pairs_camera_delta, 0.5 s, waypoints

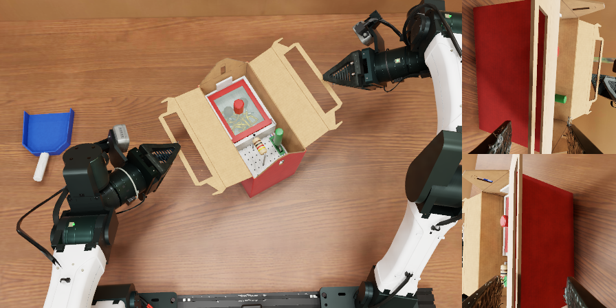R 209 -154 796, -81 10 58, 58 -5 81, 40. L -114 0 756, 64 -47 61, 38 -50 -78, 40. Camera 910, 0 -33 -94

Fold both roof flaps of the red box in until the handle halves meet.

R: position x=-31 y=+11 z=-2 rotation rx=-1.4 ry=-1.5 rz=+0.5 grip=+1 | L: position x=+16 y=-7 z=+24 rotation rx=-2.3 ry=-0.3 rz=-1.4 grip=+1
